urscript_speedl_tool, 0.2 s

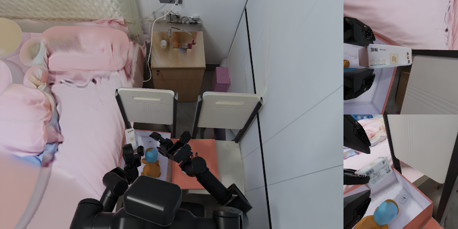R -97 1184 369, -64 63 44, 39 76 -52, 82. L -214 1252 344, -13 70 70, 97 -5 22, 47. Camera 1442, 1 91 41, 100 -1 0

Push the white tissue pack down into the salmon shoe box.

speedl(in_tool([0.146, -0.027, -0.044, 0.31, 0.39, -0.30]), a=5) # right
rq_move(0) # right
speedl(in_tool([0.000, 0.000, 0.000, 0.00, 0.00, 0.00]), a=5) # left
rq_move(238) # left
